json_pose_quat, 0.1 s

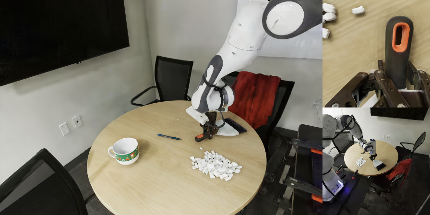R 567 -168 15, 0 2 -100, 86 -50 -1, 39. Camera 296 573 640, 53 -69 -49, -82 -56 -10
{"arm": {"position": [0.567, -0.168, 0.015], "rotation": [0.008, -0.867, -0.498, -0.006], "gripper": 0.039}}

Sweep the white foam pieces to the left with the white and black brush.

{"arm": {"position": [0.567, -0.169, 0.014], "rotation": [0.006, -0.865, -0.502, -0.006], "gripper": 0.007}}
